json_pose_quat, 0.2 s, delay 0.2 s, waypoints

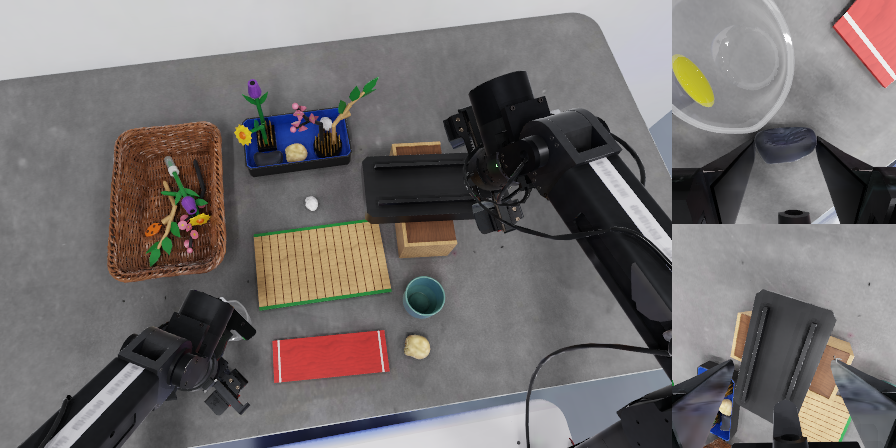R 427 -235 173, 36 -4 -93, -92 -20 -34, 88. L 213 187 15, -1 1 -100, -77 -64 0, 55. Camera 161 0 743, 36 -5 -93, -13 -99 0
{"right": {"position": [0.427, -0.235, 0.173], "rotation": [0.099, -0.758, 0.626, -0.153], "gripper": 0.088}, "left": {"position": [0.213, 0.187, 0.015], "rotation": [0.002, -0.907, 0.422, 0.006], "gripper": 0.055}}

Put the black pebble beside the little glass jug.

{"right": {"position": [0.445, -0.211, 0.165], "rotation": [0.106, -0.706, 0.699, -0.042]}, "left": {"position": [0.215, 0.186, 0.013], "rotation": [0.005, -0.906, 0.424, 0.002], "gripper": 0.014}}
